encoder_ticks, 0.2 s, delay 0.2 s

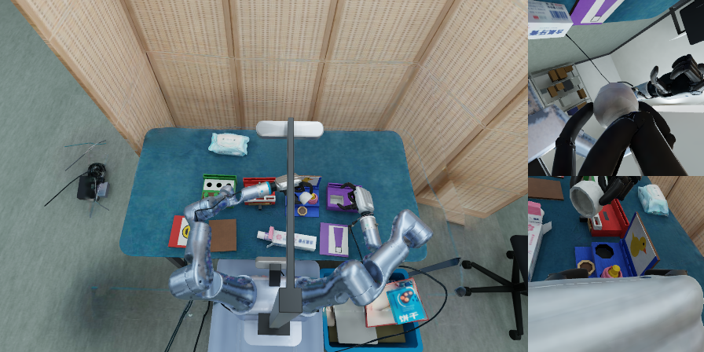R joints 43 -71 -19 -106 -54 97 23, 393 -276 206, 33 82 -47, 94 -22 28, 62, tips -12 88 126, -25 137 144, -25 80 84, -39 82 69, -57 80 62. L joints -76 -104 3 -40 99 63 -64, 384 -126 205, -69 -70 -20, 60 -70 40, 49, tips 30 88 122, 57 127 143, 46 80 85, 53 84 62, 67 80 48. Camera -134 30 1366, 47 1 -88, 3 -100 0
2533,1236,1828,839,1431,3148,2306,62,-12,88,126,-25,137,144,-25,80,84,-39,82,69,-57,80,62,1178,869,2077,1595,3179,2770,1316,49,30,88,122,57,127,143,46,80,85,53,84,62,67,80,48

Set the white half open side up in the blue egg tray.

2496,1145,1798,942,1279,3291,2226,70,-12,88,126,-25,136,144,-25,80,84,-39,82,69,-57,80,62,1224,829,2051,1560,3128,2747,1240,38,30,88,123,57,127,143,46,80,85,53,84,62,67,80,48
